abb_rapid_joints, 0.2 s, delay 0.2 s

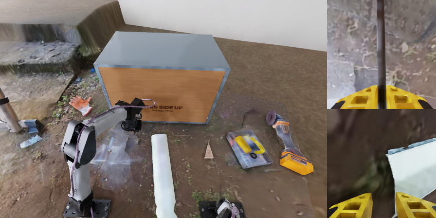R joints 133 115 72 -67 24 44, -138 -65 18, 51 4 -86, 86 4 51, 24. L joints -26 116 94 -60 -5 -22, 382 136 81, 17 2 -98, -6 -100 -3, 8. Camera -100 -41 807, 67 1 -74, 1 -100 0
T_ROB_R: MoveAbsJ [133.2,114.7,71.8,-67.0,23.7,44.1], vmax, fine, tool0;
T_ROB_R: g_MoveTo 24.1;
T_ROB_L: MoveAbsJ [-26.3,115.9,94.3,-59.9,-5.2,-22.4], vmax, fine, tool0;
T_ROB_L: g_MoveTo 8.5;

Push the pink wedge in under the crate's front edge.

T_ROB_R: MoveAbsJ [131.9,105.9,72.4,-71.7,21.6,47.8], vmax, fine, tool0;
T_ROB_R: g_MoveTo 23.7;
T_ROB_L: MoveAbsJ [-26.3,115.7,94.2,-58.9,-5.5,-22.6], vmax, fine, tool0;
T_ROB_L: g_MoveTo 0.0;
